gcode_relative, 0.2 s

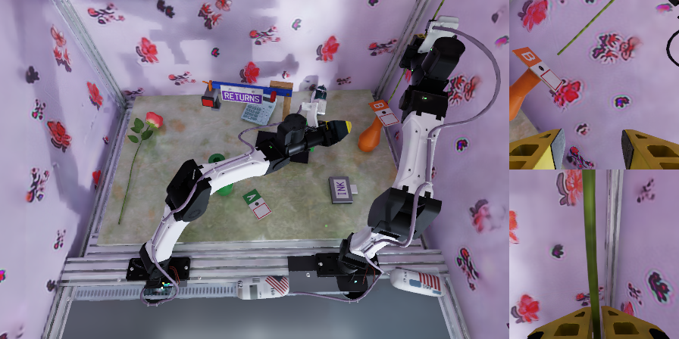R 459 -462 488, 96 -28 1, -28 -96 3, 4. L 332 -280 302, 37 -93 1, -62 -23 75, 39. Camera -188 -22 942, 51 1 -86, -2 -100 -2

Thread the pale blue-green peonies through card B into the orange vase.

T1 G91 G1 X0.8 Y-0.4 Z-7.8 A0.3 B-0.2 C0.0 S0.0
T2 G91 G1 X0.0 Y0.3 Z0.3 A0.0 B-0.1 C0.1 S40.3
